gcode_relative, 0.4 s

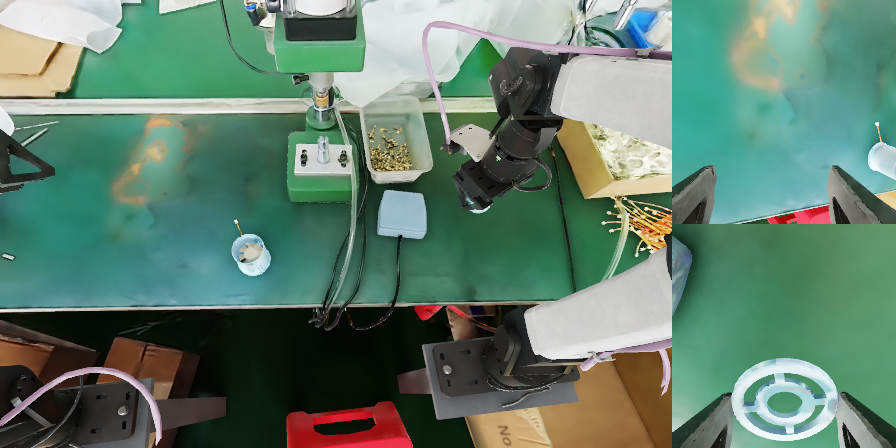R 256 -331 65, 0 0 -100, 44 -90 0, 51. L 296 321 168, 32 -36 -87, -3 -93 38, 56. Camera -9 -54 580, 42 -6 -90, -11 -99 2

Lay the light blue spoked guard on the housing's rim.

T1 G91 G1 X-38.6 Y89.4 Z34.4 A-0.1 B-0.3 C8.6 S47.4
T2 G91 G1 X0.0 Y0.0 Z0.0 A0.0 B0.0 C0.0 S56.3
